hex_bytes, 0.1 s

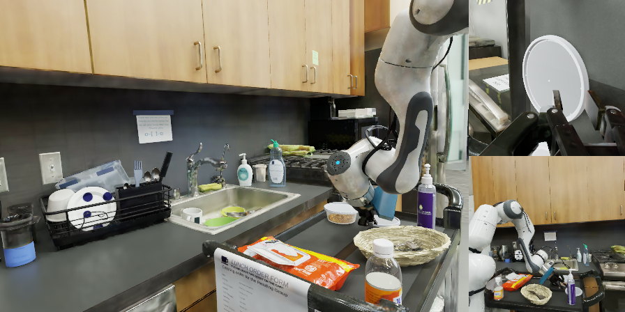R 451 343 921, 55 65 52, -45 76 -47, 30. Camera 377, -1 12 99, 100 6 0

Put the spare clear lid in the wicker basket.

802808804800800800A95
